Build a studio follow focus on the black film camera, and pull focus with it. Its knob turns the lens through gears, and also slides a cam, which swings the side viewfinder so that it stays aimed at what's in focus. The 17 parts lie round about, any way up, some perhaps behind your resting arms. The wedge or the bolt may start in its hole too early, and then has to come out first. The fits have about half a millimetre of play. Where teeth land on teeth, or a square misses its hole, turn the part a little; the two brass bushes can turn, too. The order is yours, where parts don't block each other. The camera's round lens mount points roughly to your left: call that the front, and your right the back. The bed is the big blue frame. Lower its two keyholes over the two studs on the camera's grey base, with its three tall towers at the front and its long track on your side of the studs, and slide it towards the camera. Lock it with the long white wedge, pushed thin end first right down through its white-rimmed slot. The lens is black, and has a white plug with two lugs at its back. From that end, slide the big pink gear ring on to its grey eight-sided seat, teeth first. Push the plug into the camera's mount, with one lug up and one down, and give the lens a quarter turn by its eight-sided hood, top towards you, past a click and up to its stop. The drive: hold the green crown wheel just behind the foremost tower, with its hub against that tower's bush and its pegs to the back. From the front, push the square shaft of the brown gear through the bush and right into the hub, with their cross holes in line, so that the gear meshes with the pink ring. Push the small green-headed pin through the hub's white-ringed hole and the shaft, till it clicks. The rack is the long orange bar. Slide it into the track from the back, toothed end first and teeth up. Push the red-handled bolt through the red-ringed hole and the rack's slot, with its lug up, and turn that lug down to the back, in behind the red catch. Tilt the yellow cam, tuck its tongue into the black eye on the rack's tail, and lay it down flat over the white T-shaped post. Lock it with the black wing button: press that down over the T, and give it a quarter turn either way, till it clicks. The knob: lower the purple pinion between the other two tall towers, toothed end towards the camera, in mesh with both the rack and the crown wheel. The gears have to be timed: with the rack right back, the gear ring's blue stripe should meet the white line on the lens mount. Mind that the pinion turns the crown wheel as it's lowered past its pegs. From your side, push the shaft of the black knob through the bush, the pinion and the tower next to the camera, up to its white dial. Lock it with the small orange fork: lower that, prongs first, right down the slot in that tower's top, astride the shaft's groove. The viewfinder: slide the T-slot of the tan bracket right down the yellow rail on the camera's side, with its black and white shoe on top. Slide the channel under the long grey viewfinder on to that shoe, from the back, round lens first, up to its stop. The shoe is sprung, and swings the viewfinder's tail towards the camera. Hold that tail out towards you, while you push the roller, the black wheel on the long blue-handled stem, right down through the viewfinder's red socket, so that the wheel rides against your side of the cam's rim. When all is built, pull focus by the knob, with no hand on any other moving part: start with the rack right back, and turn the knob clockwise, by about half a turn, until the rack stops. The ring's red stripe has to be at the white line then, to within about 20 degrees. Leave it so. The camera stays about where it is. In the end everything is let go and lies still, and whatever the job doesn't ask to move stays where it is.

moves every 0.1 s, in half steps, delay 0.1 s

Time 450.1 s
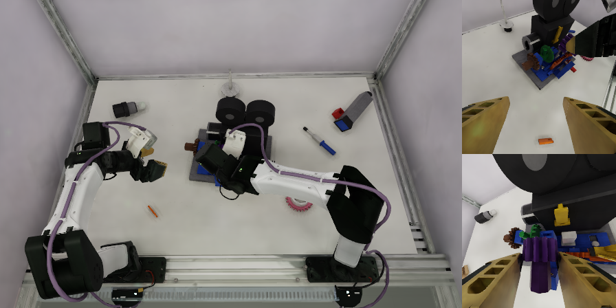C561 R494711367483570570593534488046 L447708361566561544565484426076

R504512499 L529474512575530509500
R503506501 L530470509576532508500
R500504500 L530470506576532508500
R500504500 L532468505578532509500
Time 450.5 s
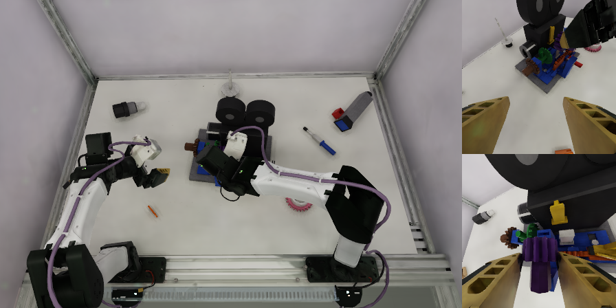C561 R495712367484569570593535487046 L449709361567553551557507418076

R502506499 L534468504578532509500
R499506498 L529466505561526506500
R501506497 L523464506547520503500
R499504498 L519462507535514499500
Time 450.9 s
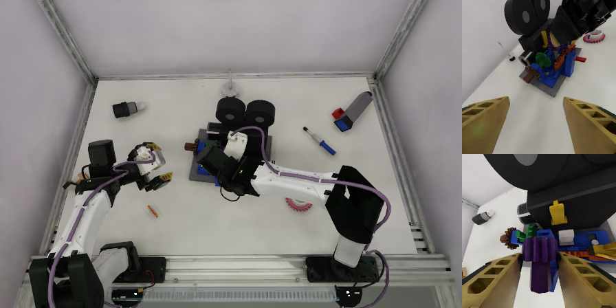C561 R495712367484569570593535486046 L451709362570544555547529417076

L518468502527512497500
L519474500524510496500
L518476498521510496500
L514478500519508497500
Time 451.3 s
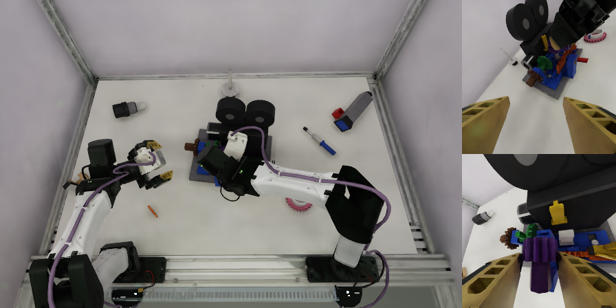C561 R495712367484569570593535486046 L452707363572541556545535417076

L508480505515504497500
L503486505511502498500
L501492504
hold
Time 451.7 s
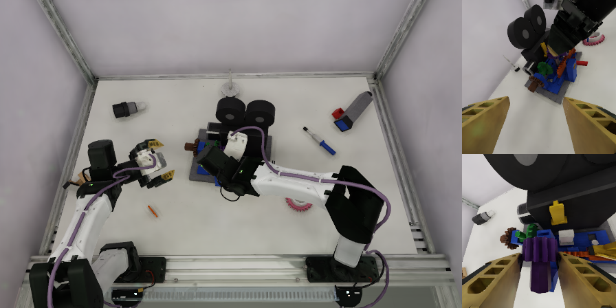C561 R495712367484569570593535486046 L453705363574536557542540419076

hold
hold
L499504498
L499504498
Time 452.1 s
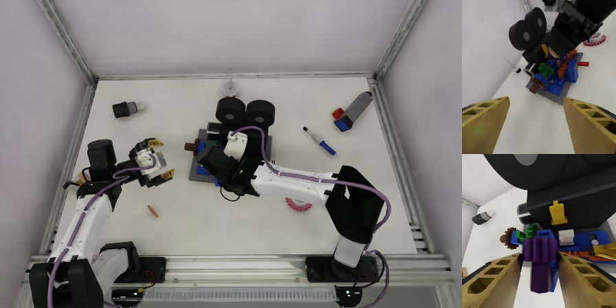C561 R495712367484569570593535486046 L454704364574535557542542419076

L499504498
hold
L503502498512506504500
L508504495529512508500
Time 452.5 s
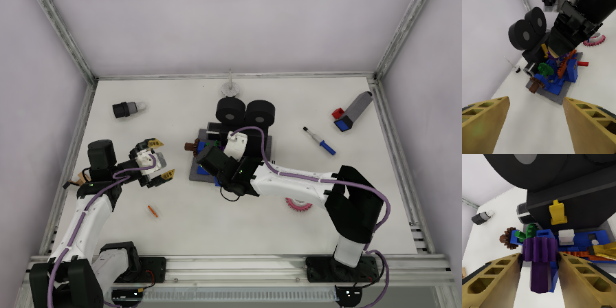C561 R495713367484569570593535486046 L454704363574535557542541419076

L513502491544518512500
L517494494555522515500
L516484499555522515500
L513482501551518512500
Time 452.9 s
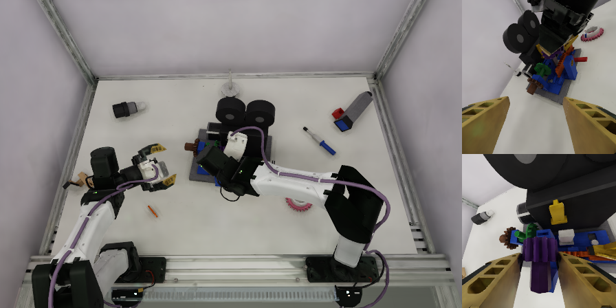C561 R495713367484569570593535486046 L455707362577530557536553423076

L511482502545516511500
L512486500541516512500
L512486500538516511500
L511490498537514509500
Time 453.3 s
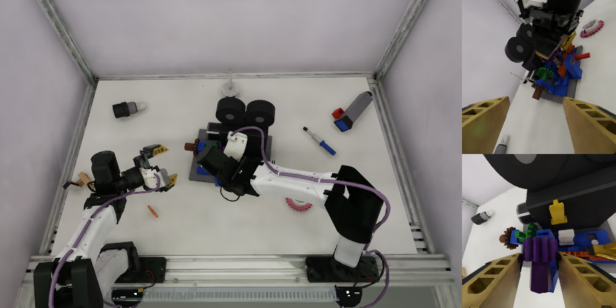C561 R495713367484569570593535486046 L457705362579523556529568432076

L511496498535514510500
L511500498534514509500
L511498498535514510500
L511496498535514510500
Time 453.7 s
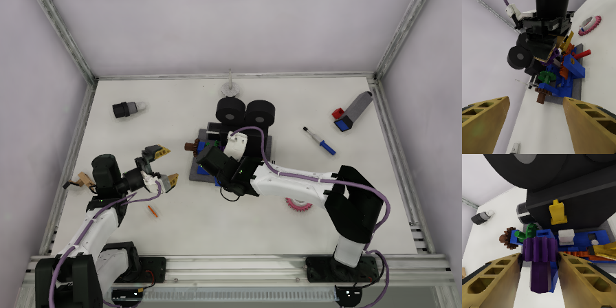C561 R495713367484569570593535486046 L458704361582517554523578441076

L511494498535514510500
L511496498535512510500
L511500495541516512500
L515502493549518513500
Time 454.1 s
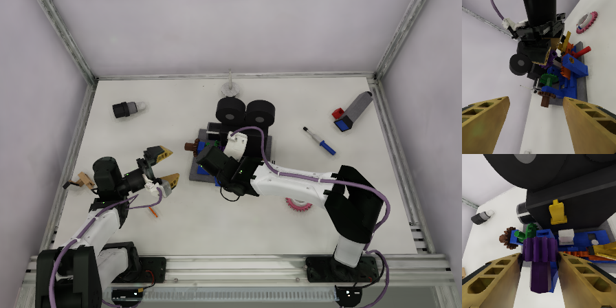C561 R495713367484570570593535486046 L460703361585512552517586452076

L516502492556520516500
L516498492561522517500
L516496492560520516500
L515498493555518515500
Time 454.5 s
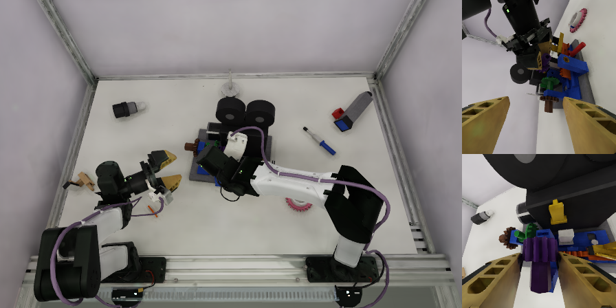C561 R495713367485570570593535486046 L462704359589507545508595469076

L512500492544514512500
L508500497532510508500
L504508499518506505500
L503516501507504503500
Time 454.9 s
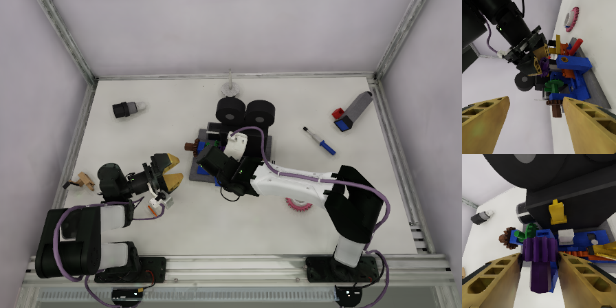C561 R495713367485570570593535486046 L464704358592504540502599486076

L503518501
L501514502
L501510502
L501508502
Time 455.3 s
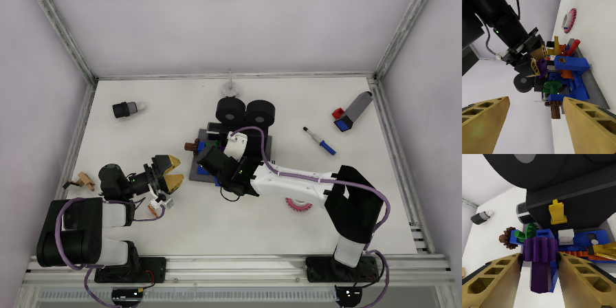C561 R495713367485570570593535486046 L465705358592503538502599487076

L499508503
L499510503
L501510504
L499508503
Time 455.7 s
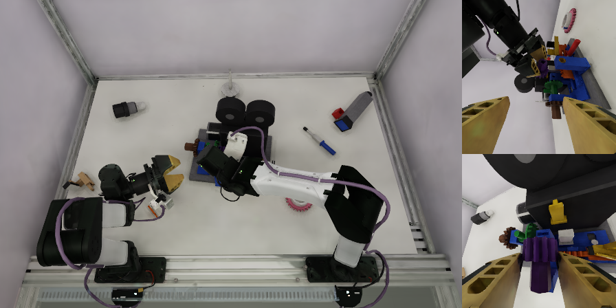C561 R495713367485570570593535486046 L465705358592503538502599488076

L499504503
hold
hold
hold
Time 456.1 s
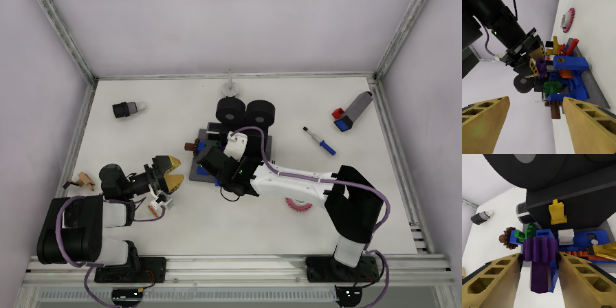C561 R495713367485570570593535486046 L465705358592503538501599489076

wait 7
R497500502501498504490
R491500504502498506490
R492510503502498506490
R491518501502498506490
R493524500502498506490
R496530498
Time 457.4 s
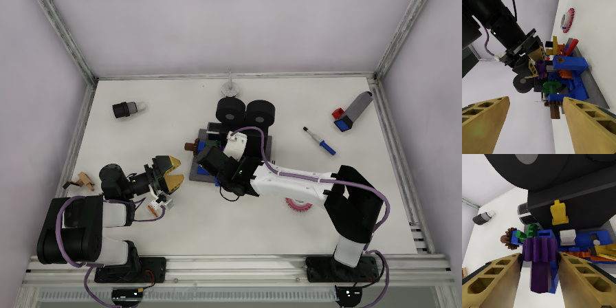C561 R494713367484569571592536486046 L465706358592504538501599488076

R496532498
R496528498
R497526499499498503490
R499524498
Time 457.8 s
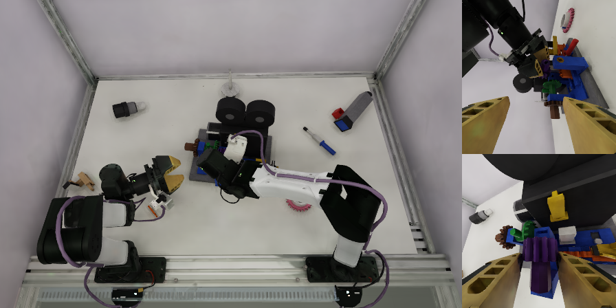C561 R495717367484569571593535486046 L465706358592504538501599488076

R499518498
R498516497
R498512497
R496510498
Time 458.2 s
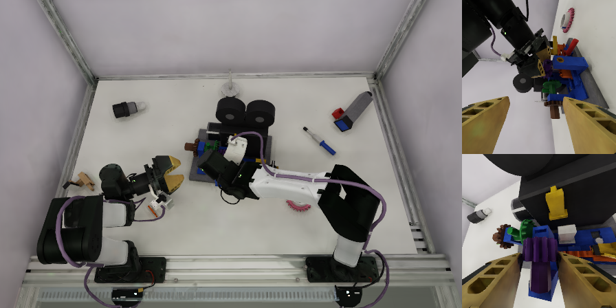C561 R495718367484569570593535486046 L465706358592504538501599488076

R498510501
R499508503501500502490
R502504506
R504502509502502503490
R505500511
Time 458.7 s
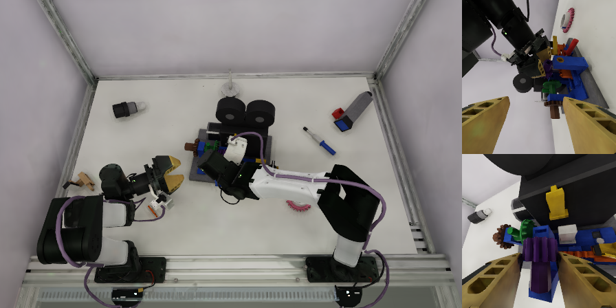C561 R495718367484569571592536486046 L465706358592504538501599488076

R503500512
R503502508
R503502508
R501502509
R501502509
R501506509
R501510509
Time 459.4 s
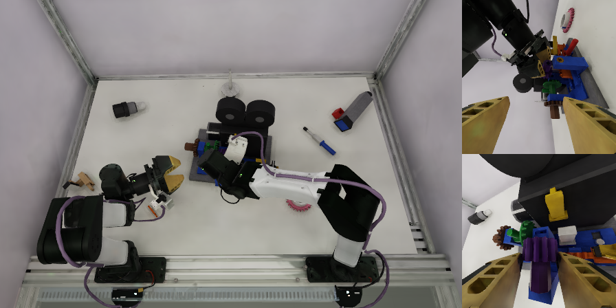C561 R495718367484569571592536486046 L465706358592504538501599488076

R501514509
R500516507
R501520504
R501524502
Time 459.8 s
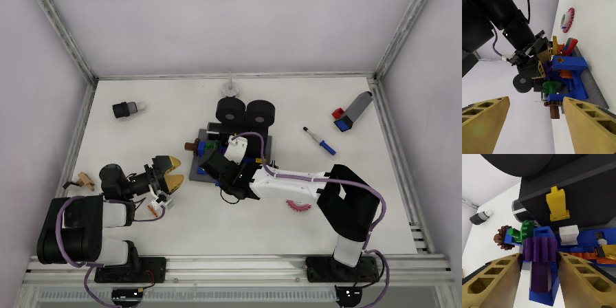C561 R494718368483568571592538486046 L465706358592504538501599488076

R502530499499498498490
R502536496496498498490
R504538495495498496490
R506540494493498493490
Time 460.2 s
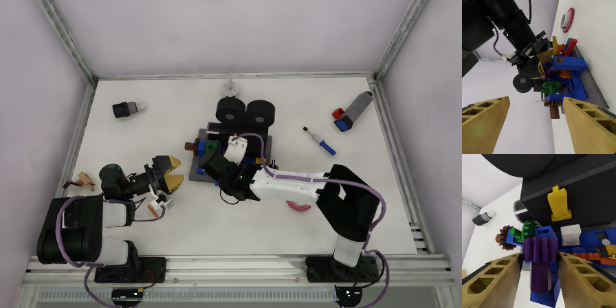C561 R494718368481566572591539487046 L465706358592504538501599488076

R506540494493498493490
R506540494493498493490
R505540492493498493490
R503540493493498493490
R499540496493498493490
R495540496493498493490
R492540495493498493490
R491540497491498494490
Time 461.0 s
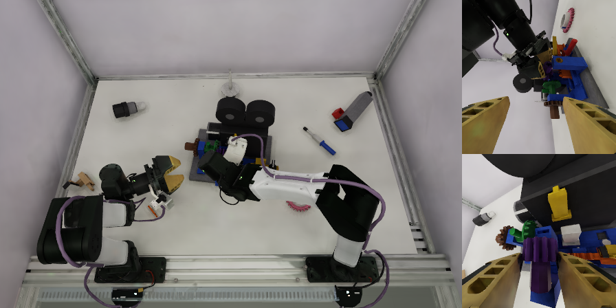C561 R494718368482566573591539487046 L465706358592504538501599488076

R491540497492496495490
R492532498493498497490
R493508500
R494504499
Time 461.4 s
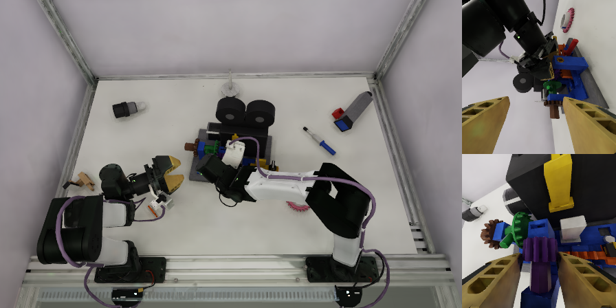C561 R493724368484569571593535486046 L465706358592504538501599488076

R494506499
R496508498
R496508498
R496508498
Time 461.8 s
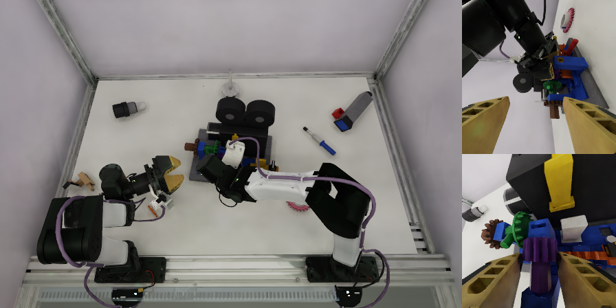C561 R493724368484569571592536487046 L465706358592504538501599488076

R496506498
R498506497
R498506497
R498506497
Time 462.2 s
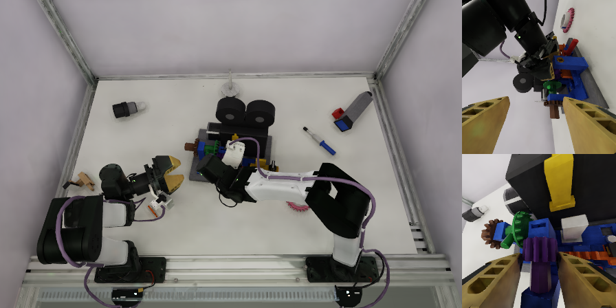C561 R493725368483568571592536487046 L465706358592504538501599488076

R498506497
R499504498
R499504498
R499504498
R499504498
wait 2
R499502498497498499514 L499502510490498499500
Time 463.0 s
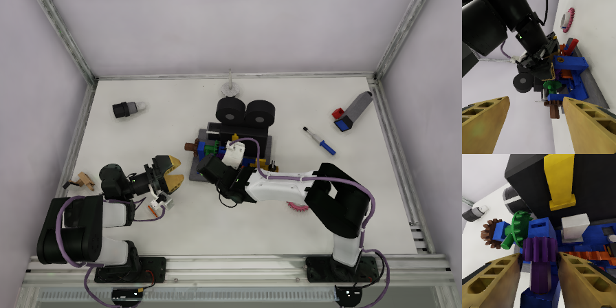C561 R493725368483568571592537487046 L465706358592504538501599488076

R499502498497498499514 L498504523481494496500
R499502498497498499512 L498506530471492492500
R508506497 L496510531465490490500
R515502493497502492500 L495506551456488488486
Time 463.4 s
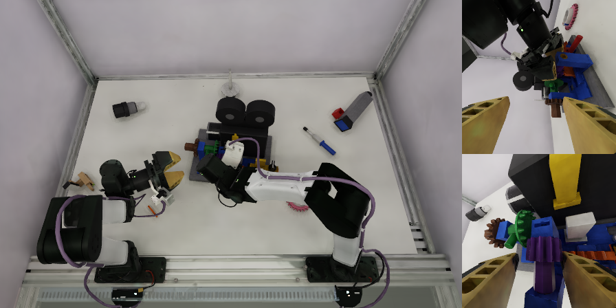C561 R492725368481568570591539488058 L465705361592504540502599484076

R522502486496504491500 L495500570451486487486
R524500482495506489500 L497496573452488486492
R529488467495506489500 L497500576449486483487
R533474455497506488500 L497506576444486484488
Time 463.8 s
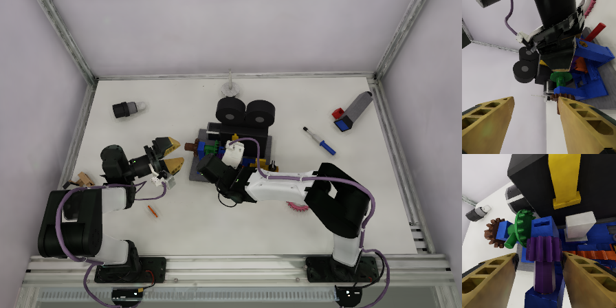C561 R492725367481568570591539487058 L464702372590505544508595471059

R538468452497504488500 L499504568450486485494
R524448456504502495500 L499500572449484483493
R509430463509500503500 L500504574446484483493
R506434470510500505500 L500506567450486482500
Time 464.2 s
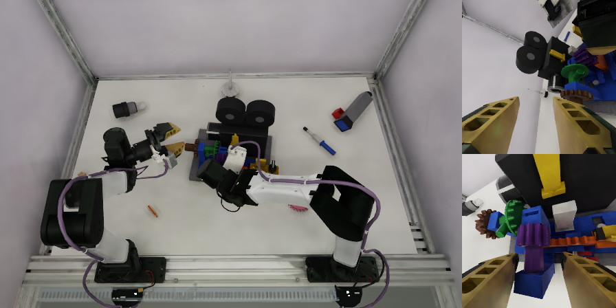C561 R495725362484573567593534485058 L464699384588508548516588456046

R507446481509502503500 L498502570450484482500
R510460489508504502500 L499504572448484482500
R512464492508504502500 L501504564453486483500
R507464493508504502500 L501504568456482483500
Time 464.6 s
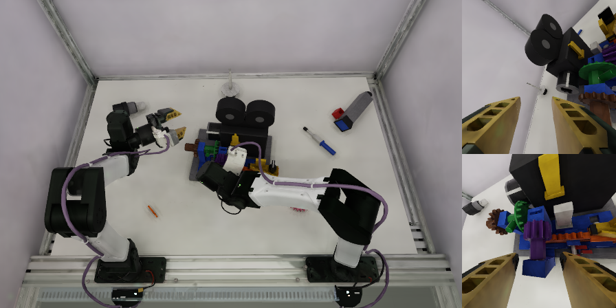C561 R494722359483572567593535486058 L464697396585510552526578443044

R507464493508502502500 L502508573456478483500
R507462493508502502500 L503510567460480486500
R506466494507502503500 L508522571457476485500
R505476497507502503500 L513536575451474484500
